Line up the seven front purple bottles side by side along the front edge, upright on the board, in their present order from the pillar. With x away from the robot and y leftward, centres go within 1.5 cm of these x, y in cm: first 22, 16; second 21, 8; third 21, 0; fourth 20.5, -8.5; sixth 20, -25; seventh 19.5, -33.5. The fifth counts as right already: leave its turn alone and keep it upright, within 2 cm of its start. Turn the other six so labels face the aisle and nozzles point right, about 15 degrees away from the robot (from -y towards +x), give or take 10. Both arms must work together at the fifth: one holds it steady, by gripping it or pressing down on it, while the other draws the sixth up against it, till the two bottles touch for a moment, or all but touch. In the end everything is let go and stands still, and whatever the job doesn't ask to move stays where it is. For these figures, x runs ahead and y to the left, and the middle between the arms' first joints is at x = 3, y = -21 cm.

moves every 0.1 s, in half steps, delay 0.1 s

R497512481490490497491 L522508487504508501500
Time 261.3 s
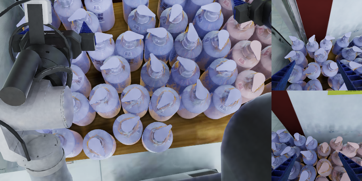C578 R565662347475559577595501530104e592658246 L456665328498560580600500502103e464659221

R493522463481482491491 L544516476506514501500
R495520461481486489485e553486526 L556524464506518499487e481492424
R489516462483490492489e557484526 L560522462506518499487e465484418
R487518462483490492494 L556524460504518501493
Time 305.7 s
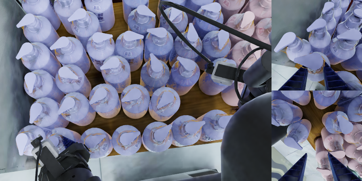C578 R566688288500600500538500592053e623599293 L446702264453564561580501560034e484629161

L500500502500500498467
L500500500500500498467
L500488500
L500476500
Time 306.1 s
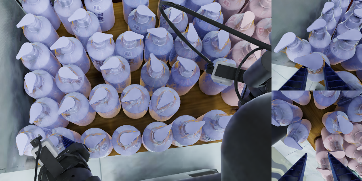C578 R566688288500600500538500592053e623599293 L446702264454565561580500561034e483629161

L499478504
L499484508e484500498
L499492506e486500498
L499490508
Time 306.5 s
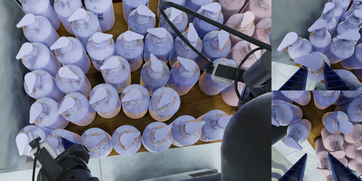C578 R566688288500600500538500592053e623599293 L447701263454566560579500561034e481628160

L499490508
L497490508
L497490508
L497490508
L499492504504518503490
L504492501504534503490
L501496492500538502490
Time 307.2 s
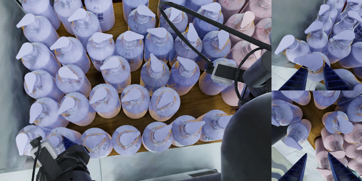C578 R566688288500600500538500592053e623599293 L448700264460564565585500553034e476626159

L503496492500538500490e405452488
L503496494500538502490
L503498492500538502490
L503498492500538500490
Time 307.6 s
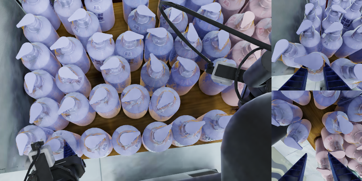C578 R566688288500600500538500592053e623599293 L449699262479564574596500527034e457616157

L501498492500538500490
L501498494500538502490
L503500492500536502490
L503500492500536500490
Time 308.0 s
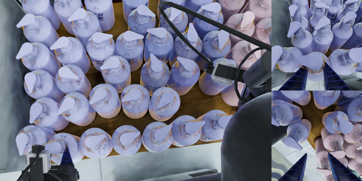C578 R566688288500600500538500592053e623599293 L451699260501565576600500498034e442607160

L503498492500538500490
L501498492500538500490
L503498494500538500490
L503498496502538500490
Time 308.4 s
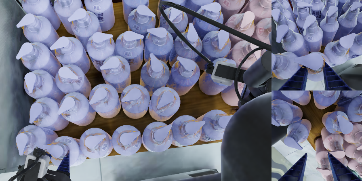C578 R566688288500600500538500592053e623599293 L452699258523565573595500470034e431601166

L503498496502538500490
L498508498502522502490
L495514503
L500514502
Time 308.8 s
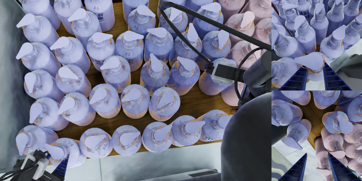C578 R566688288500600500538500592053e623599293 L453700257537565567588501452034e425599171

L502512502
L502506502500500500519
L500502502500500500519
L498502500500500500515
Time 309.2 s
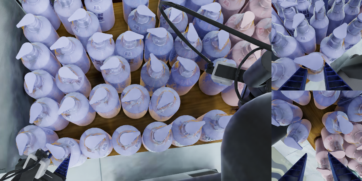C578 R566688288500600500538500592053e623599293 L453702257537564567587501451036e425601172

hold
hold
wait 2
L498500500500484500500
L496498499498468500500
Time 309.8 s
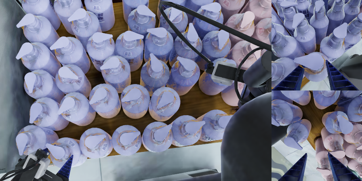C578 R566688288500600500538500592053e623599293 L453702257537564567587500451051e425602172

L500496498498464500500
L502496498500466498500
L502498498500466498500
L500498498500464500500
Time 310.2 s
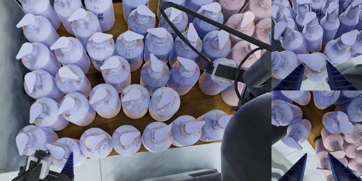C578 R566688288500600500538500592053e623599293 L452702258517564575597501477051e435604163

L502498498500464500500
L500498498500466498500
L500498498500466498500
L500500498500466500500
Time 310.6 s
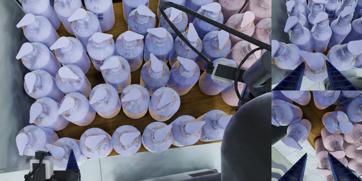C578 R566688288500600500538500592053e623599293 L451702258497564577600500503051e449609157

L502500498500466500500
L500500498500464500500e603530488
L500500498500464500500e608528495
L501502496500464498500
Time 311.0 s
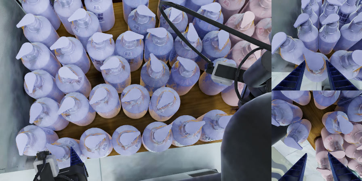C578 R566688288500600500538500592053e623599293 L451702258477564574596501529051e468615154

L501502496500466498500
L501502496498464498500
L500500498498480500460
L502500498500496500460e504502501
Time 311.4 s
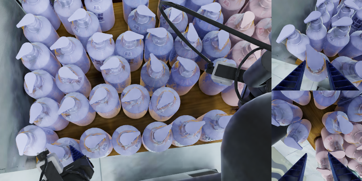C578 R566688288500600500538500592053e623599293 L451702257461564566586500551044e486620156

L499500496500500500463
L500500498500500500469
L500502498500500500469
L500500498500500500469
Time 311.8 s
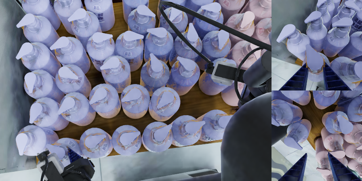C578 R566688288500600500538500592053e623599293 L451702257460564566586500551032e486620156

L500488498
L500476498
L499478504
L499488508e484500498
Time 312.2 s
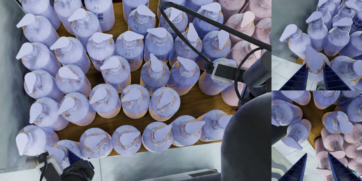C578 R566688288500600500538500592053e623599293 L451700256460565565586501552032e486618156

L499496504e486502498
L501494506
L501494504
L499494504
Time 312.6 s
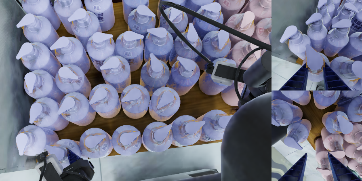C578 R566688288500600500538500592053e623599293 L451700256460565565586500552032e483618155

L499494504
L499494504
L499494504502516500490
L501496506500530500490
L497498504500536502490
L499496506502538502490
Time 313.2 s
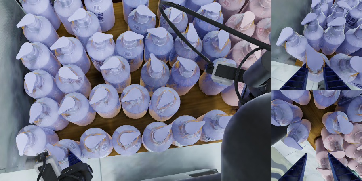C578 R566688288500600500538500592053e623599293 L452700257470565570592500539032e473615154

L498498502500536500490
L498498502500536500490
L497498504502538502490
L498500502500536502490
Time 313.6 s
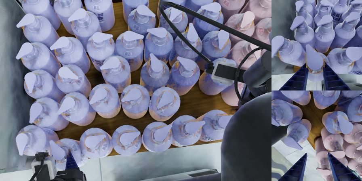C578 R566688288500600500538500592053e623599293 L452699257488565575599500516032e456609154

L496500501500536500490
L497498504502536500490
L495500503500536502490
L498500502500536500490
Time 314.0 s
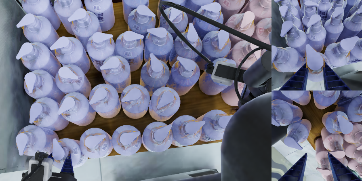C578 R566688288500600500538500592053e623599293 L453699257512564576599500484032e439603160

L497498504500536500490
L495500503500536500490
L495500503502536500490
L495500503502536500490
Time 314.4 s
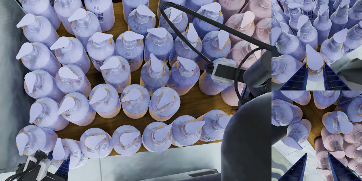C578 R566688288500600500538500592053e623599293 L453699257530564570592500461032e428599168

L493506503500520502490
L491514505
L498516502
L499514504
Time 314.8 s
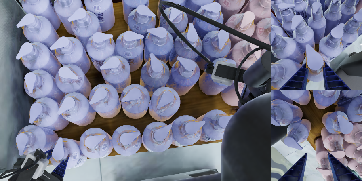C578 R566688288500600500538500592053e623599293 L453701257540565565585500447032e423599173

L499506504502500500521
L496504499500500500521
L494504497500500502517
L494502499
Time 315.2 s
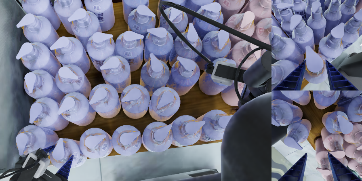C578 R566688288500600500538500592053e623599293 L454702257541564565585500447050e423601173

L496502499
L496502499
L494504499
L492502497498482500500
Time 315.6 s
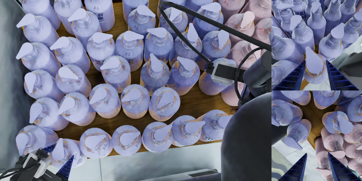C578 R566688288500600500538500592053e623599293 L454702258541564565584500447052e424601173

L492500497498466500500
L496498497500462500500
L494498499500462500500
L496500497500462500500
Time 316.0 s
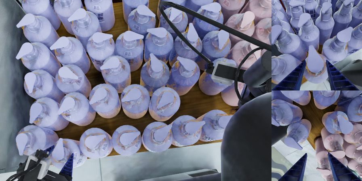C578 R566688288500600500538500592053e623599293 L452702258525564573594501466052e431603166

L496500497498462500500
L496500497498462498500
L498500498500464498500
L499504496498464500500
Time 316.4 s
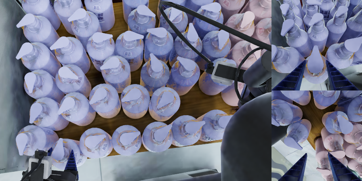C578 R566688288500600500538500592053e623599293 L452701258505564577600500493052e443607159

L497504495498462500500
L499502496500462500500e596532479
L499504496498462500500
L499506494498462498500
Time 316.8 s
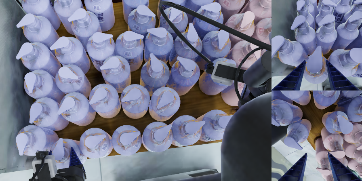C578 R566688288500600500538500592053e623599293 L451701258484564575598501521052e461613154

L499504496500464500500
L499506492498462500500
L501506492498462498500
L501506494498478498460
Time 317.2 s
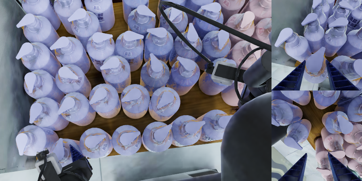C578 R566688288500600500538500592053e623599293 L451701258464564568588501547052e481619155

L501506494498494500460
L501506496498500500463
L501504496498500500467
L501504496498500500467
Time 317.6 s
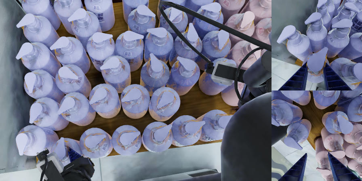C578 R566688288500600500538500592053e623599293 L451701258460564566585500552034e487620157

L501506496498500500467
L501494496
L501480496
L500482498
L502492502e482496495
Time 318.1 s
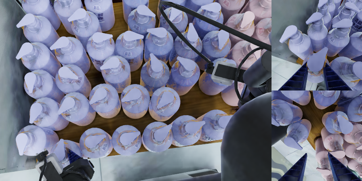C578 R566688288500600500538500592053e623599293 L451700257460565565585501552034e486619156

L502500500e484500498
hold
hold
hold
